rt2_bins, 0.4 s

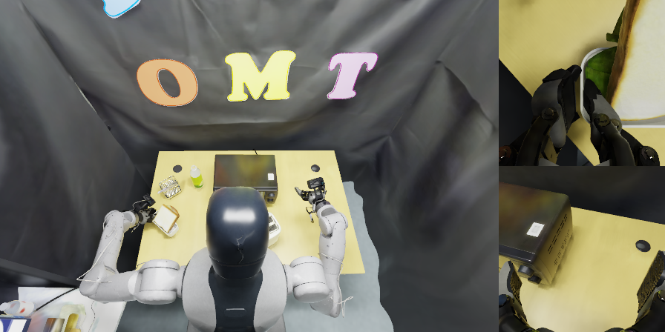R 453 -341 332, 93 26 -27, 28 -96 1, 121. L 411 459 65, 47 -39 -79, -64 -77 0, 2. Camera -131 -19 1418, 53 -4 -84, -3 -100 3

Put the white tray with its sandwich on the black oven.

0 128 128 128 128 128 128 0 128 128 138 128 128 128 255
